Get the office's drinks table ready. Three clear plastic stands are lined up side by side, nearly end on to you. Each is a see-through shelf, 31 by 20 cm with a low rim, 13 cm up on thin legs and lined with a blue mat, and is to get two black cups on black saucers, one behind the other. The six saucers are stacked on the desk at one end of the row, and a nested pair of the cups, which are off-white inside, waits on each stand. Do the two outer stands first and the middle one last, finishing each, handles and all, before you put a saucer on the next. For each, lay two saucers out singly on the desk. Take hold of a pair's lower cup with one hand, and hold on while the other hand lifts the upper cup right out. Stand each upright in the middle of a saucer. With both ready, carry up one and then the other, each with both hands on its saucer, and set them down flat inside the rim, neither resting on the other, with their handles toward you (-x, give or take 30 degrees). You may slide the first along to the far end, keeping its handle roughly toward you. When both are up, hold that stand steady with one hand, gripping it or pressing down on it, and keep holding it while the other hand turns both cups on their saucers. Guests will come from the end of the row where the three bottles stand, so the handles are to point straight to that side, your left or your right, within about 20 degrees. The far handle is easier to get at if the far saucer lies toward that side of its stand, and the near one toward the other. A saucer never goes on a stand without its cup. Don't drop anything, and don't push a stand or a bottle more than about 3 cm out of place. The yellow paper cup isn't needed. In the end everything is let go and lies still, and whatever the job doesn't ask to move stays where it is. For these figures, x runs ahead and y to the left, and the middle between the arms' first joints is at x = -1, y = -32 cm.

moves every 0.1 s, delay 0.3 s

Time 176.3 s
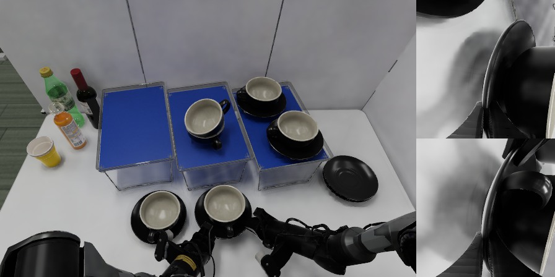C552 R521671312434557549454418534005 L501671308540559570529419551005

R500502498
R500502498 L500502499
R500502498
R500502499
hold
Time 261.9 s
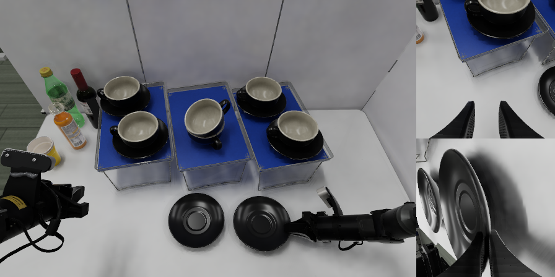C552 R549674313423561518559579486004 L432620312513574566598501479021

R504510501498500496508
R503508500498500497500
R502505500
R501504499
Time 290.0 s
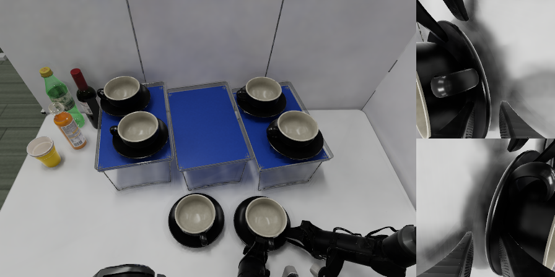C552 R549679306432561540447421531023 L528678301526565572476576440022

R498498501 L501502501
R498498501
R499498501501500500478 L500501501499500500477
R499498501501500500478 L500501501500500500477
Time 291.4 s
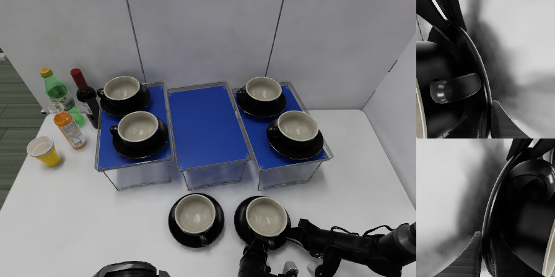C552 R548678306432561541448421532007 L528678302527565571480576438007

R497482501504498504494 L496483501507501501494
R496486501504498504495 L496487501506501502494
R496489502504498503495 L496490501504501502494
R496490502504498503495 L496491501504501502494
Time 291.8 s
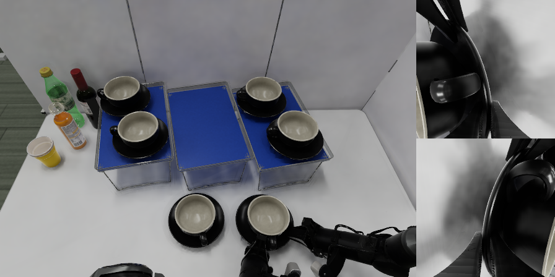C552 R549674306431560542449420531007 L529674302528562574481579441006

R496490502504498503495 L496491501504501502494
R496491502504498503495 L496492501504501502494
R497492502503498503495 L497493501503501501494
R498495501502499502495 L498496501
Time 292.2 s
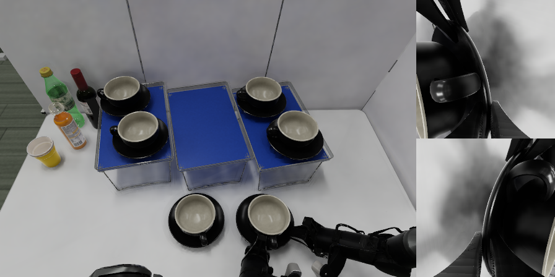C552 R549674306431559542449420531007 L529674302528561574481579442006

R499497501 L499498500
hold
hold
hold
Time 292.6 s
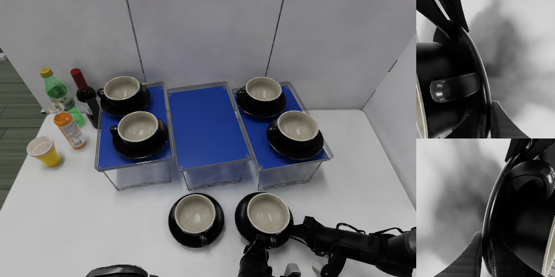C552 R548672306429557542451418529007 L528672302528559576480580444006

hold
R498497501 L498498501
R495493502 L496495502
R488485503501501500495 L488487503500501500494
R481479504 L481480504
R474472503501503501495 L474474504500503501494
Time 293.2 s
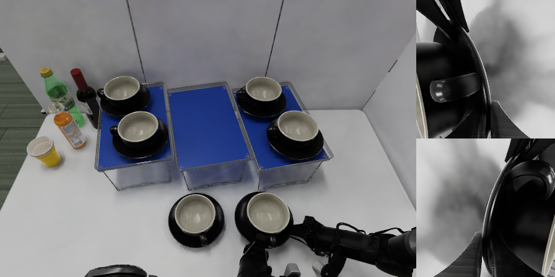C552 R548671306429556543452417528007 L528671302528559576480581445006

R471469501500505501495 L470470503500505501494
R470466500500507502495 L469467503500506501494
R470465499499508502495 L470466502499507500494
R472465504499509503495 L472465508500508500494
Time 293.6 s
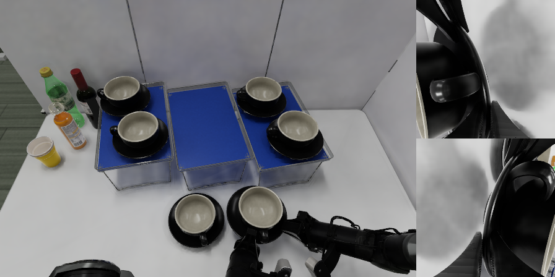C552 R540661307428554544452416525007 L519661303529558576480582446006

R474464511500510503495 L474464514500508500494
R477465520500510503495 L477465524500508500494
R479467526500511502495 L479466530500508500494
R481472531499510502495 L482471534500508499494
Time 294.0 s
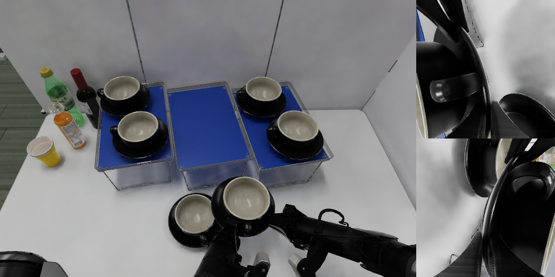C552 R531651307430552549455415527007 L510651304534558574476581447006

R483476532499510502495 L484475535500507498494
R488484526499508501495 L490484527499505498494
R488488528498508501495 L490487529499505498494
R487489532498508501495 L489488534499505499494
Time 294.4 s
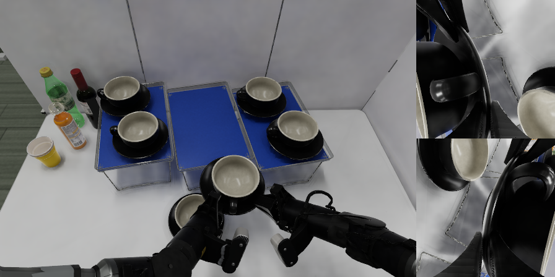C552 R523640316434549556460413529007 L502640315541558571470582451006

R489490530498507501495 L493489529500505499494
R489492532499507501495 L493490532501505499494
R488494535499508501495 L491493536500505498494
R491495531499507501495 L494494531500504498494
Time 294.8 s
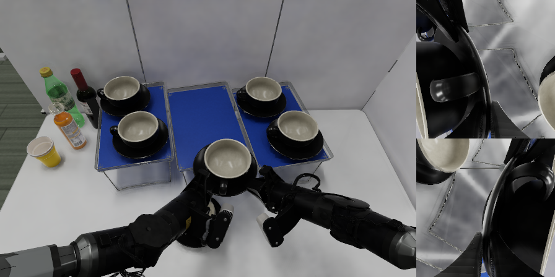C552 R518637324436550559461413532006 L498636325545558568468581452006

R491498534499508500495 L495496534500505498494
R491500537498508500495 L494499538500505498494
R493501532498507500495 L496499533500504498494
R493503533498507500495 L495501535501504497494
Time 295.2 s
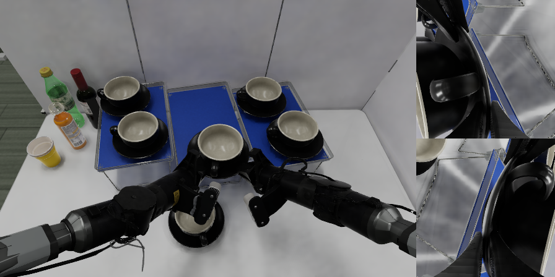C552 R515635332438549561463413533006 L494635334547558567466582454006

R492504536499507500495 L495503537501505497494
R494503531499507500495 L497502533501504497494
R495505530499507500495 L498503531502503497494
R495506530499506500495 L498504531502503497494
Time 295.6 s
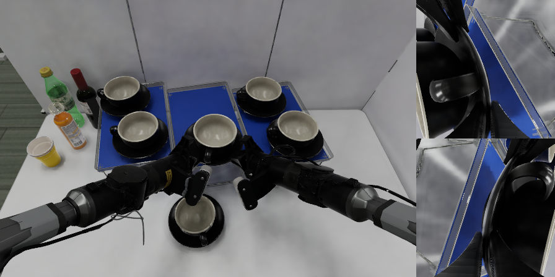C552 R511637342441550563464414535006 L491637344549558565464582455006

R497509526499506500495 L499507527502503497494
R499510520499505500495 L501508521501502497494
R501511512500504500495 L503509513
R501510509500504500495 L504508509501501498494
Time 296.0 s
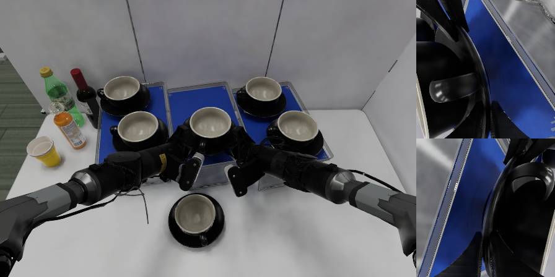C552 R508640350443551564465414537006 L488640353551557564463582456006

R501508506501503500495 L504506507
R502508504500503501495 L505506505500501499494
R502505503 L505503504
R502503502 L505501503
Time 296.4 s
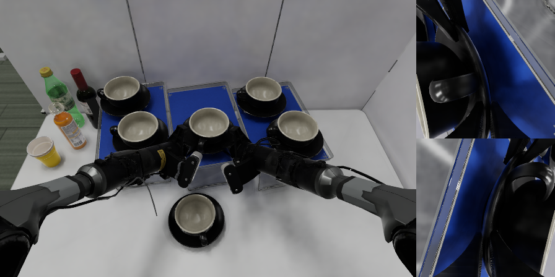C552 R508644353444551565465414537006 L487645356552557563463582456006

R502503502 L505501503
R502503501 L505501502
R502503501498502500514 L505501502499500498514
R502503501498502500509 L505501502499500498508
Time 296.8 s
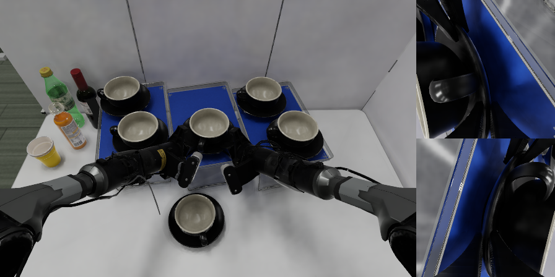C552 R508645354445550566466414537006 L487645357552557563463582457006

R501503501498502501506 L504500502499500497505
R502504500496504502500 L502496504498497494500
R502505500496503502500 L501497503498497494500
R502505500496503502500 L500497503498497495500
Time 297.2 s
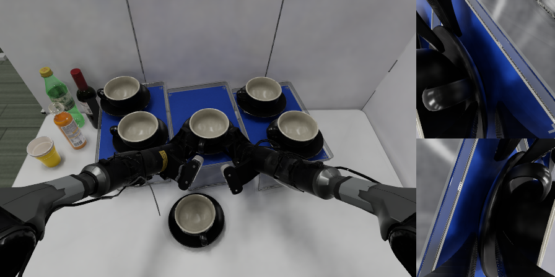C552 R508645354445550567463414534016 L488647356552558562458581459015

R502505499497502501500 L499496503499497496500
R505500495 L495492498499498498500
R509496491 L492489493
R514491485 L488484487
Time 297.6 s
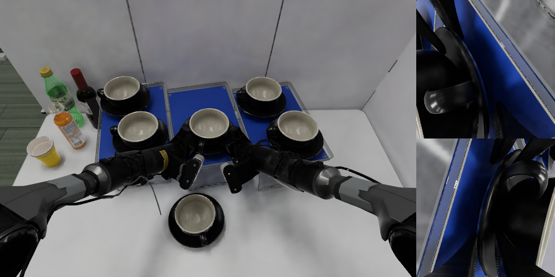C552 R508644354445550567466413537015 L489647357553558562461582458014

R517487482 L485481482
R513491487 L488487486
R509496492 L492492491
R506502496 L495498495
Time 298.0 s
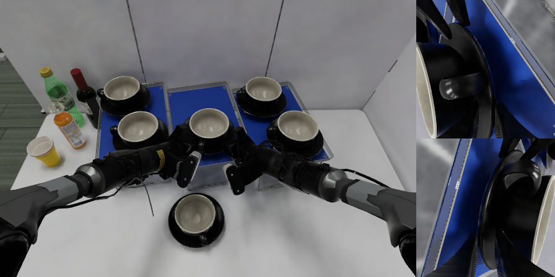C552 R510641351445550567467413538015 L486642355554557562464582456014

R505504497 L496501496
R504504498 L497500497
R504504498 L497500497
R504503499 L498500498
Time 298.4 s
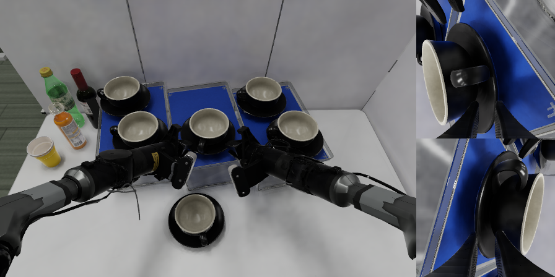C552 R511639350444549567467413537015 L485640353554557562464582456014

R502502499 L498500498
hold
hold
hold
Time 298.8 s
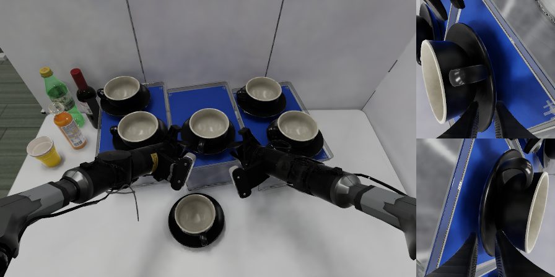C552 R512640349445551567467414538015 L484640353554557562463582456014

hold
R500499496 L501496500500497498500
R500498492 L502492500500495497500
R499498483500498500500 L505483499498489493500
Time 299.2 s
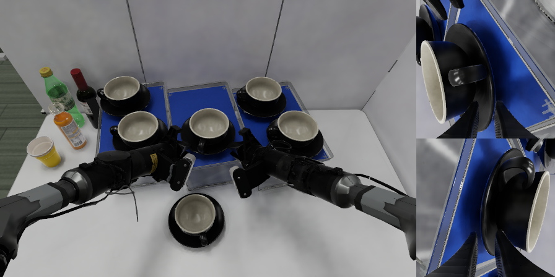C552 R512640349445551567466414538015 L484640352554557562463582457014

R498498475500497500500 L508476498497484490500
R496501469500496500500 L509473498494480487540
R496504467500496500500 L509472499493478485540
R496510468499495500500 L509476500492477485540
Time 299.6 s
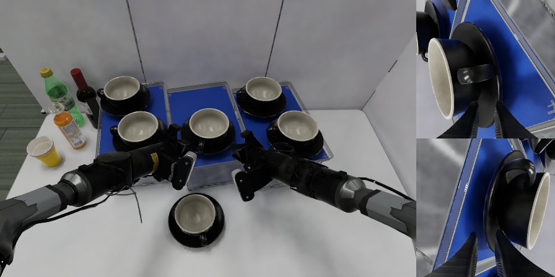C552 R514640346445551566465414537015 L485637352551556565468583455014

R495514470499495501500 L509480499491477485540
R493517472499494501500 L510486499490478485535
R492517473499494501500 L510489499490478485519
R492518475499494501500 L510493498490478485505
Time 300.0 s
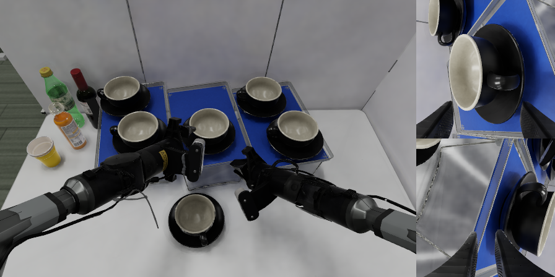C552 R514643335444553563462416537015 L487630351543554572490583444068

R493519475499494501500 L510498498489477485500
R493520476500495501500 L510504497489478486500
R492522476499495501500 L510505496489478486500
R492524477499495501500 L510506495489478486500
